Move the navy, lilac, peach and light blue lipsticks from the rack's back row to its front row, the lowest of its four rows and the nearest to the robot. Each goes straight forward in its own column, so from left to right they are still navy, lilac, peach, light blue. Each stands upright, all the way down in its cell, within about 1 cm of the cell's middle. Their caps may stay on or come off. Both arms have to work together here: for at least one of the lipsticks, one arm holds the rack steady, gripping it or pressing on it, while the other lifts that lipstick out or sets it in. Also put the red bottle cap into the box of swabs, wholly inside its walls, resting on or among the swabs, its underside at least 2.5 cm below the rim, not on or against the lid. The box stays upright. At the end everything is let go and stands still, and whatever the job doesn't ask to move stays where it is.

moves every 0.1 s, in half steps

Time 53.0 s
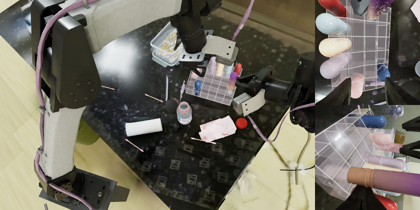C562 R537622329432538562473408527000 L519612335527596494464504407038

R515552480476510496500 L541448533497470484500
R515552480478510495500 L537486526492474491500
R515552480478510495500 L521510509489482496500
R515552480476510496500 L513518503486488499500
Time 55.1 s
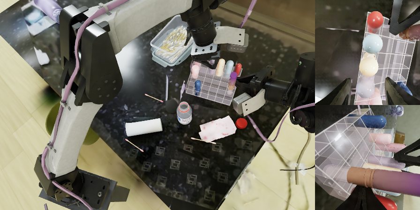C562 R537622329432538562473408527000 L526616341531595494476502403038

R515552480476510496500
R515552480476510496500
R515552480475510495500
R515552480476510496500
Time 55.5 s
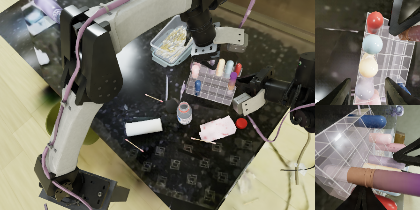C562 R537622329432538562473408527000 L526616341532594492477500403038

R515552480476510496500
R515552480476510496500
R515552480475510495500
R515552480475510495500
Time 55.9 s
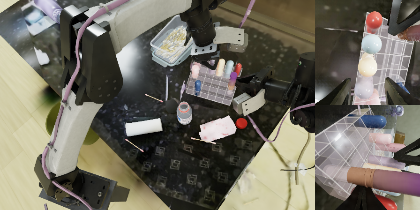C562 R537622329432538562473408527000 L526616341532595492477500403038

R515552480476510496500
R515552480476510496500
R515552480476510494500
R515552480475510495500 L501504502
R515552480476510496500 L501506504
R515552480476510496500 L501506504502502499472
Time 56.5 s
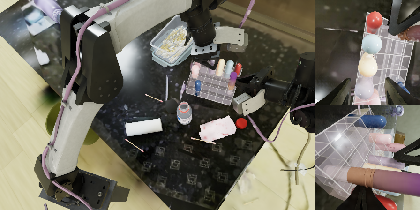C562 R537622329432538562473408527000 L526616341532595492477499403032

R515552480475510495500 L501504504502502499472
R515552480476510494500 L501500504502502499484
R515552480478510495500 L501500502502502499491
R515552480476510496500 L501500502502500499491
R515552480478510495500 L501500502502502499491
R515552480478510495500 L501494502
R515552480475510495500 L500488500
R515552480475510495500 L501482502
